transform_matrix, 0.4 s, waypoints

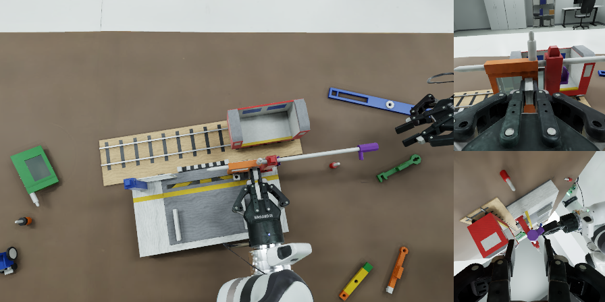R 596 -396 185, -37 79 -49, -85 -6 53, 35. L 511 -61 138, 96 12 -25, 10 -99 -7, 14. Camera 454 15 873, 15 -1 -99, 0 -100 1
right matrix: -0.387 -0.846 -0.366 0.596 -0.611 -0.062 0.789 -0.396 -0.691 0.529 -0.493 0.185; gripper: 0.035
left matrix: 0.256 0.103 0.961 0.511 -0.044 -0.992 0.118 -0.061 0.966 -0.072 -0.249 0.138; gripper: 0.014

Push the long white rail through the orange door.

right matrix: -0.401 -0.826 -0.397 0.592 -0.576 -0.110 0.810 -0.368 -0.713 0.553 -0.431 0.191; gripper: 0.034
left matrix: 0.256 0.102 0.961 0.511 -0.046 -0.992 0.118 -0.061 0.966 -0.074 -0.249 0.138; gripper: 0.000
